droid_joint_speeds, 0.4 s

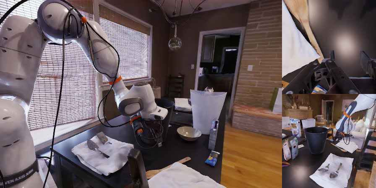R joints -11 17 -6 -136 14 172 1, 556 -187 117, 31 -9 -95, 50 86 8, 48. Camera 9 -600 524, 69 69 -20, 71 -71 1

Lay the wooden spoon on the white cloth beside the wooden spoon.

[-0.40, 0.20, 0.26, 0.22, -0.04, 0.10, -0.43, 0.46]
